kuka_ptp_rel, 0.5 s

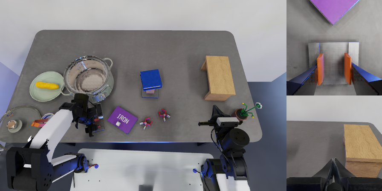R joints 2 18 21 -15 -1 0, 248 -288 201, 97 4 -26, 4 -100 0, 0. L joints -3 76 39 -48 9 70, 204 266 27, 5 -16 -99, -95 -30 1, 43. Camera -2 10 855, 41 1 -91, 4 -100 0

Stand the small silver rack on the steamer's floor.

L: PTP_REL {A1 -0.36, A2 -8.41, A3 13.92, A4 -17.10, A5 0.23, A6 -11.82}
L: GRIP(27.7)
